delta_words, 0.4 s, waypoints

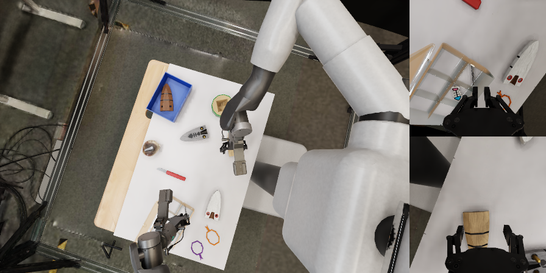R 112 845 -6, 4 94 -34, -99 0 -13, 72. L -91 828 -269, 25 97 4, 96 -25 12, 12. Camera 927, -1 100 6, 100 1 0

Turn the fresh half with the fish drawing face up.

R right 12 down 1 ccw 2 open 1 L right 0 close 1
